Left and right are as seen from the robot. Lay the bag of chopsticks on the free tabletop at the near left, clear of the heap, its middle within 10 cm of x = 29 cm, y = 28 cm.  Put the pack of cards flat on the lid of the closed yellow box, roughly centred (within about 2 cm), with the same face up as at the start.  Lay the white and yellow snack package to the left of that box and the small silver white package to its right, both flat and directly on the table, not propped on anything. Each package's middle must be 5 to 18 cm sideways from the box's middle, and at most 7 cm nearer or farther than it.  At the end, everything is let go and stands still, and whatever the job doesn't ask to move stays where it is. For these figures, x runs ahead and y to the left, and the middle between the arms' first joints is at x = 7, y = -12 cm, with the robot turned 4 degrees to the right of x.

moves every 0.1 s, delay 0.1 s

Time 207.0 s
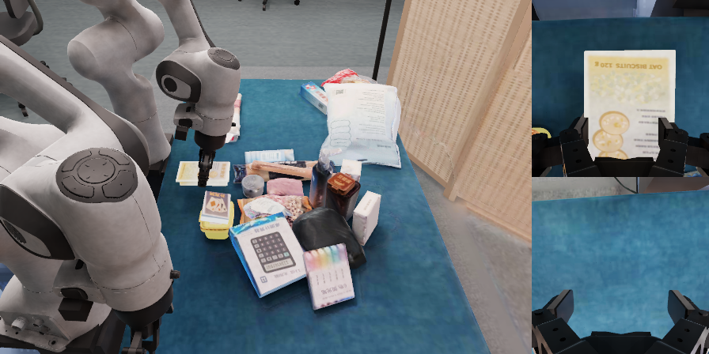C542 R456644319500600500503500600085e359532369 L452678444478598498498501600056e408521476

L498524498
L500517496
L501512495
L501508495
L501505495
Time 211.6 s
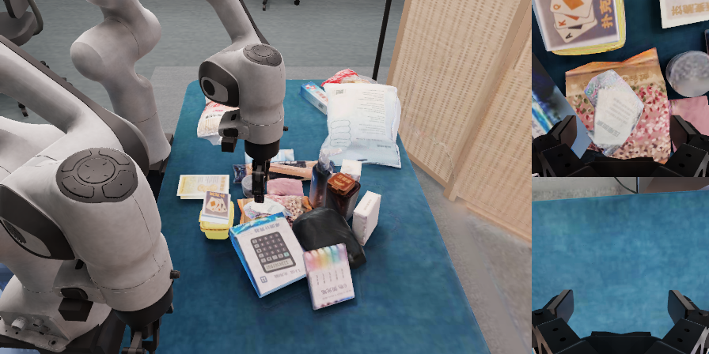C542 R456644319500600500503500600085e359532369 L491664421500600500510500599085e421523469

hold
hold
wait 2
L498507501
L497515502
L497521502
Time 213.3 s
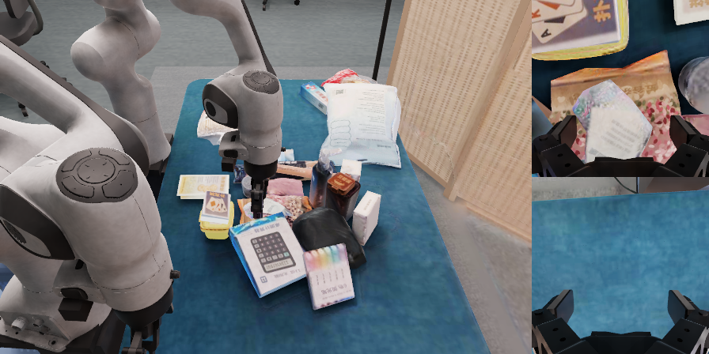C542 R456644319500600500503500600085e359532369 L490678420499600500510500599085e433527465

L501503504
L501501503
L501501503
L501500503
L501501503
L501501503
hold
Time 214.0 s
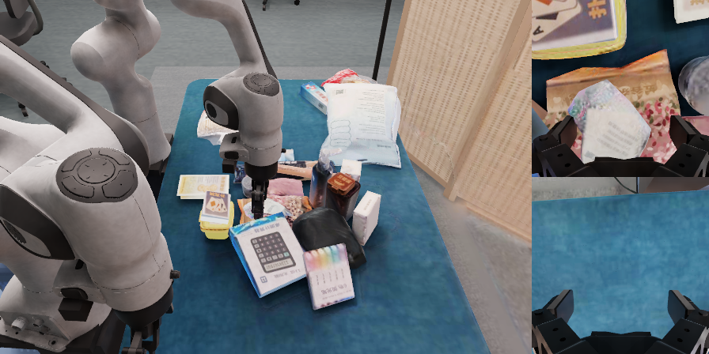C542 R456644319500600500503500600085e359532369 L491679421499600500510500600085e434528465

hold
L497500499
L497500499
L498499499
hold
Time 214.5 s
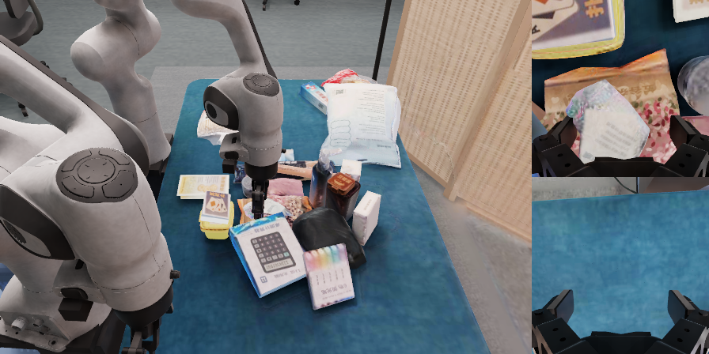C542 R456644319500600500503500600085e359532369 L491679421500600500510500599085e434528465

hold
hold
L500499501500499500460
L500498501500499500460
L500498500500499500460
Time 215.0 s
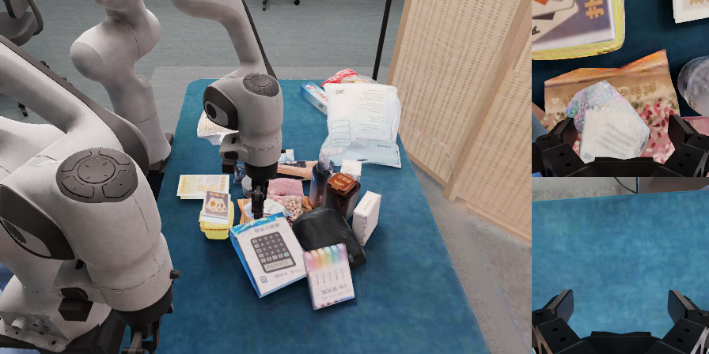C542 R456644319500600500503500600085e359532369 L491679421500600500510500600078e434528465

L499498500500499500460
L498500499500500500460
L497501498500500501460
L497487498500500501460
L497472498500500501460
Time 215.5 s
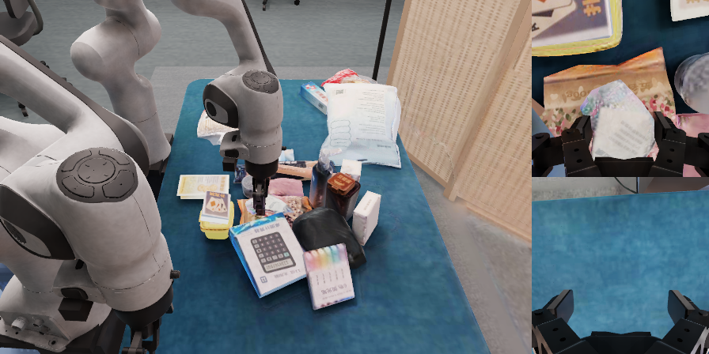C542 R456644319500600500503500600085e359532369 L491678422501600500509500600053e432527465

L492449492500500501460
L487429488
L471432469500495500490
L455444452500489500490
L440465437500483501490
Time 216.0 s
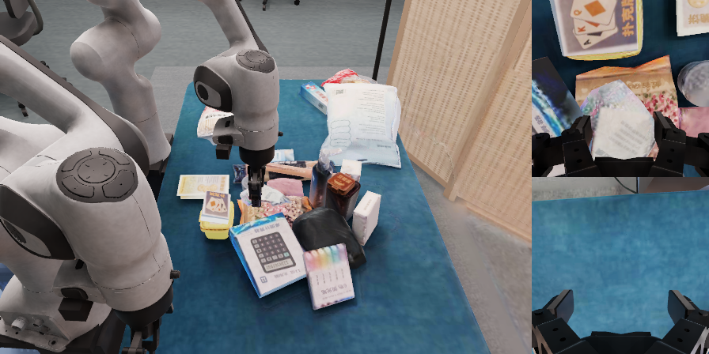C542 R456644319500600500503500600085e359532369 L488663415501600499505501600053e420523468

L432482430501480502490
L433495429501478502490
L437501429501477503490
L452522441501482503490
L466542453502488503490
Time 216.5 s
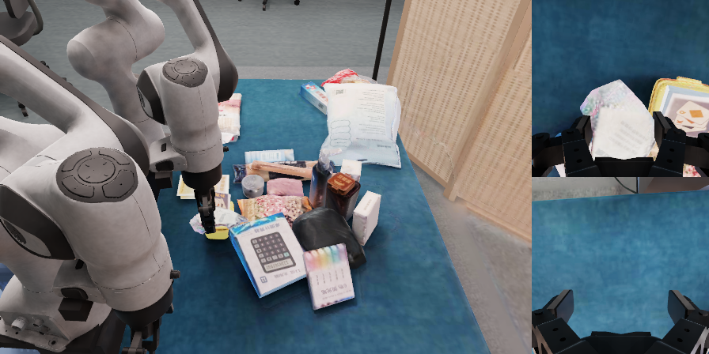C542 R456644319500600500503500600085e359532369 L463658388502600498480502598053e412523465

L484559470501493503490
L496569481500496503490
L503563488500497503490
L506554491500498503490
L507538491
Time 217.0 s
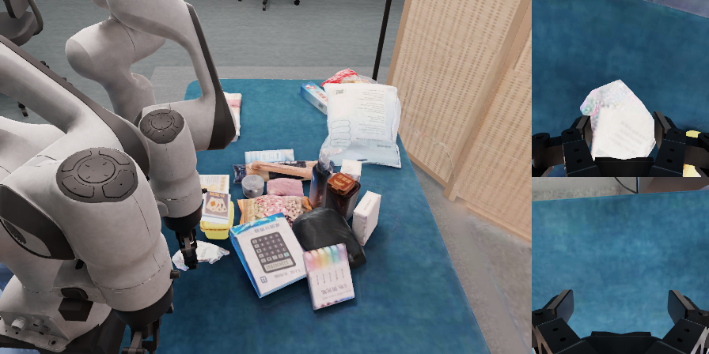C542 R456644319500600500503500600085e359532369 L455677381501600500473500596053e427529454

L507526490
L507516490
L507510491
L507505493
L508503494
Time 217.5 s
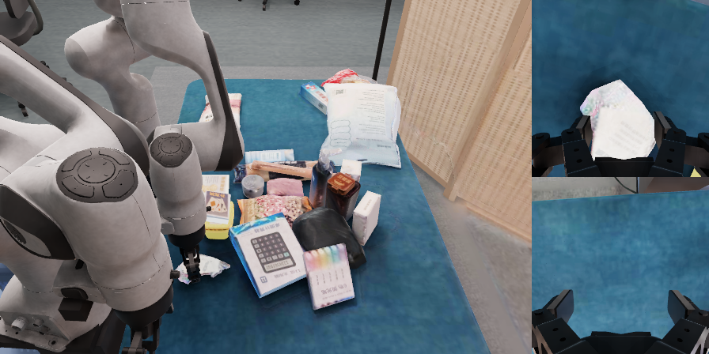C542 R456644319500600500503500600085e359532369 L454686380499600500472499596053e435534448

L508501494
L508501494
L507500494
L507501495
L506501496
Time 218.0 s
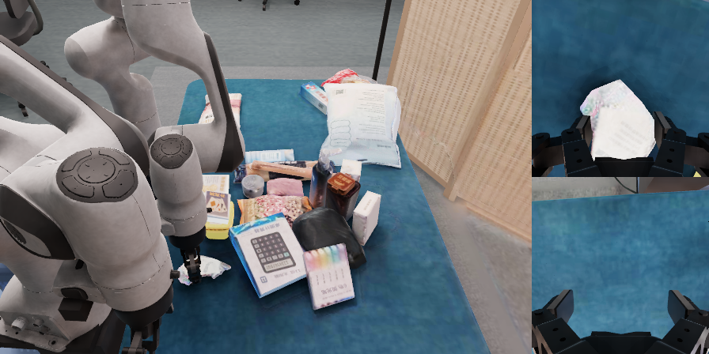C542 R456644319500600500503500600085e359532369 L455686379499600500472500596053e435535447

L504501497
L502501499
hold
hold
hold
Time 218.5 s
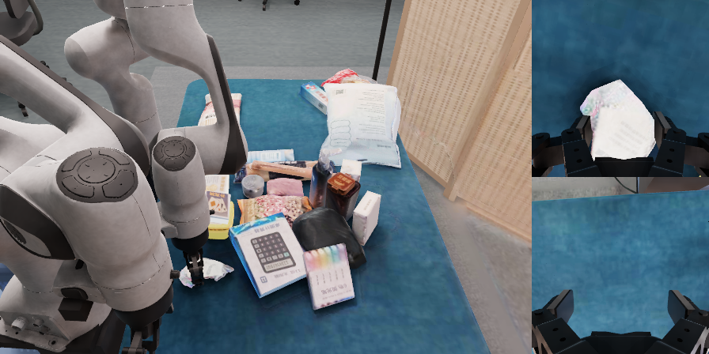C542 R456644319500600500503500600085e359532369 L457687378500600500472500596053e436535447

hold
L500499501500500500531
L500498501500500500531
L500498501500500500531
L500498501500500500525
L500483501500500500516
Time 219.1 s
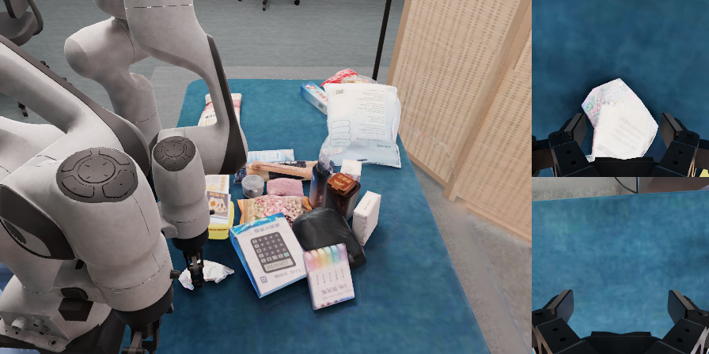C542 R456644319500600500503500600085e359532369 L457687378500600500472500596073e436535447

L500468501500500500508
L499442501
L500421505
L506408517
L511404528502503498500
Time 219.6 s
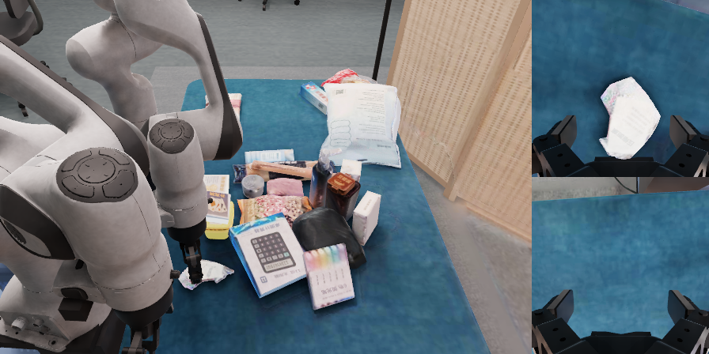C542 R456644319500600500503500600085e359532369 L457673375498600498470501595085e429530453

L519415544502503498500
L525428556502503499500
L524447558
L521461555
L512475542
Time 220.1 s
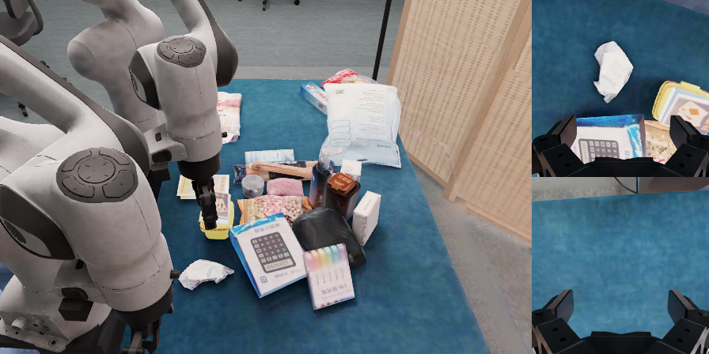C542 R456644319500600500503500600085e359532369 L466644387501600500470501595085e406522469

L504485530
L497492519500502502500
L494497513500502502500
L493499510500502503500
L493500509500503503500
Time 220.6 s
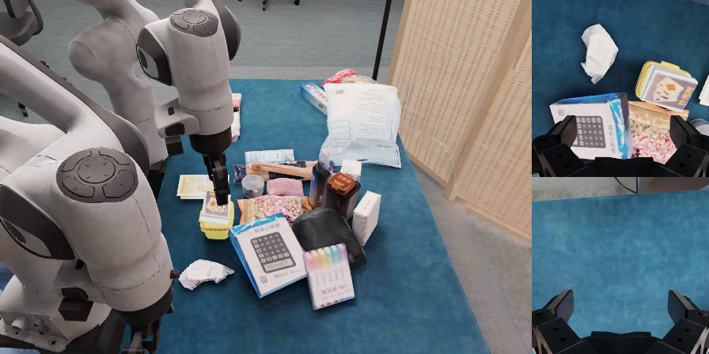C542 R456644319500600500503500600085e359532369 L470639394502600500470501595085e399521474

L493500508500503503500
L494499508500502503500
L495499507
L497499505
L498499503
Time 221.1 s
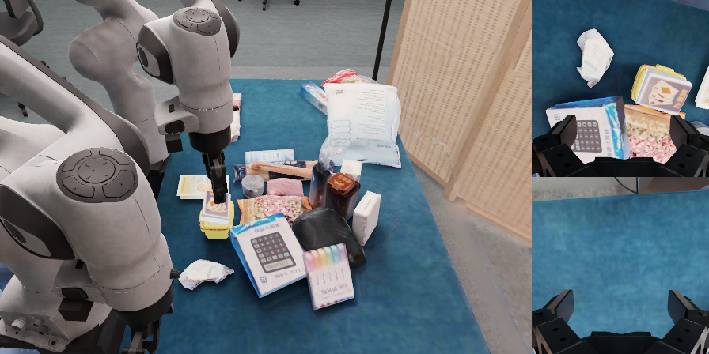C542 R456644319500600500503500600085e359532369 L469639396500600500471500596085e398521474

hold
hold
hold
hold
hold
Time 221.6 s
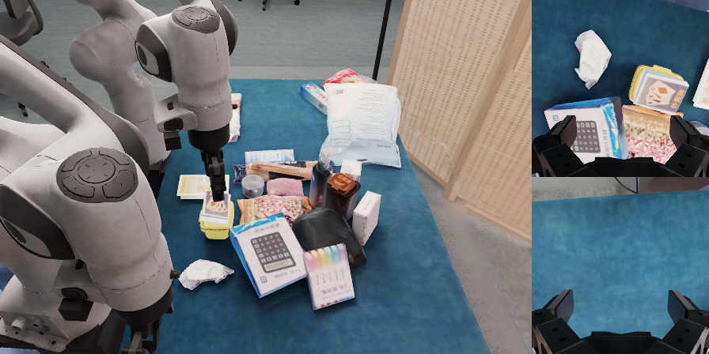C542 R456644319500600500503500600085e359532369 L468639397500600500472500596085e397521475

hold
hold
hold
hold
hold
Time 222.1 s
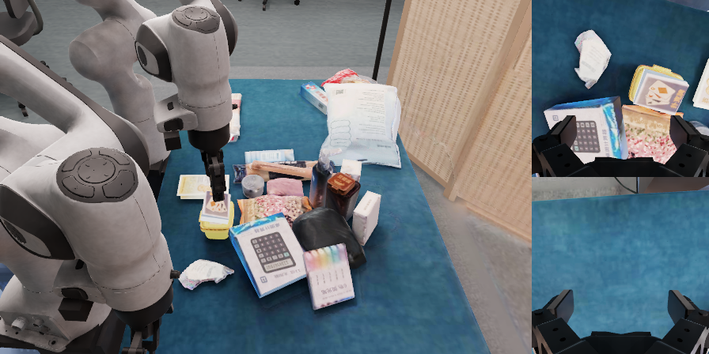C542 R456644319500600500503500600085e359532369 L468639397500600500472500596085e397521475

hold
hold
hold
hold
hold
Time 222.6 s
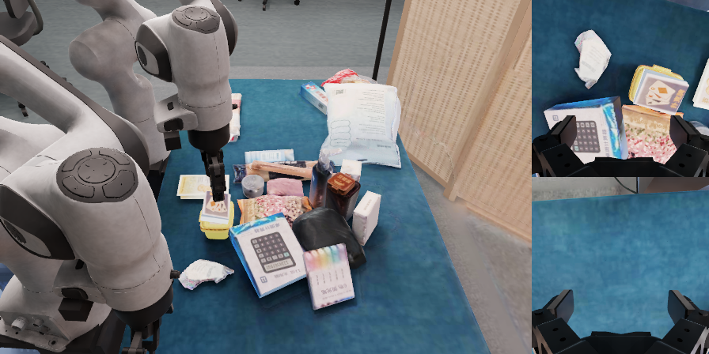C542 R456644319500600500503500600085e359532369 L468639397500600500472500596085e397521475

hold
hold
hold
hold
hold
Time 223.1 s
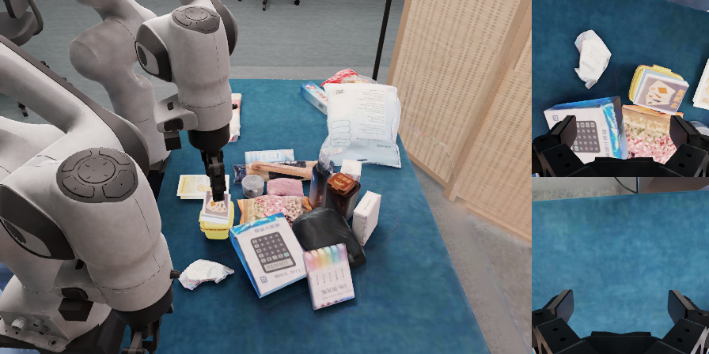C542 R456644319500600500503500600085e359532369 L468639397500600500472500596085e397521475

done
